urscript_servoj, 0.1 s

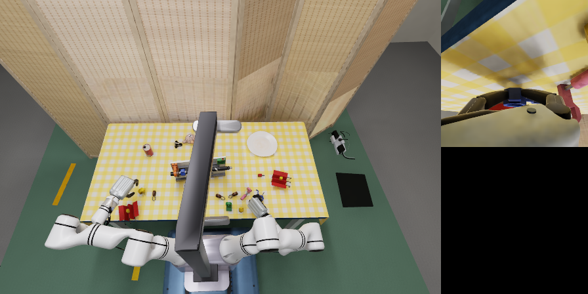R joints 2 -92 3 -73 -113 67 -72, 290 -302 21, 57 -40 -72, 58 81 1, 16, tips -7 80 131, -5 120 138, -14 89 85, -32 88 81, -51 93 79. L joints -16 -51 3 -92 101 74 1, 331 373 193, 19 -32 -93, 87 -39 31, 31, tips 13 68 134, 16 123 141, 20 86 84, 37 87 77, 56 94 73. Camera -163 -44 1365, 53 -3 -85, -5 -100 1
servoj([0.0328, -1.6001, 0.0599, -1.2711, -1.9692, 1.1648, -1.2493]) # right
rq_move(217) # right
set_thumb([-0.007, 0.080, 0.131]) # right
set_index([-0.005, 0.120, 0.138]) # right
set_middle([-0.014, 0.089, 0.085]) # right
set_ring([-0.032, 0.088, 0.081]) # right
set_little([-0.051, 0.093, 0.079]) # right
servoj([-0.2852, -0.8935, 0.0486, -1.6126, 1.7587, 1.2887, 0.0172]) # left
rq_move(178) # left
set_thumb([0.013, 0.068, 0.134]) # left
set_index([0.016, 0.123, 0.141]) # left
set_middle([0.020, 0.086, 0.084]) # left
set_ring([0.037, 0.087, 0.077]) # left
set_little([0.056, 0.094, 0.073]) # left

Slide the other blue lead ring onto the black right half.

servoj([0.0569, -1.4360, 0.0676, -1.4738, -1.9376, 1.1252, -1.1786]) # right
rq_move(255) # right
rq_move(164) # left
set_thumb([0.013, 0.069, 0.134]) # left
set_index([0.016, 0.122, 0.140]) # left
